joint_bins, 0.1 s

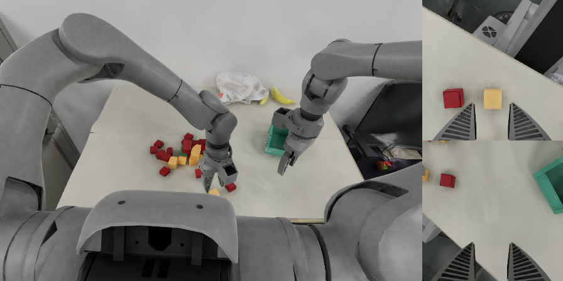R joints 49 -55 -143 -113 102 -68 4, 412 -295 161, 0 0 -100, 70 -71 0, 51. L joints -26 3 129 -103 -34 21 -47, 384 -54 61, 0 0 -100, -51 86 0, 51. Camera -86 -37 821, 67 0 -74, 4 -100 3

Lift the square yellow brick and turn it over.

128 128 128 128 128 128 128 110 128 128 128 128 128 128 128 111
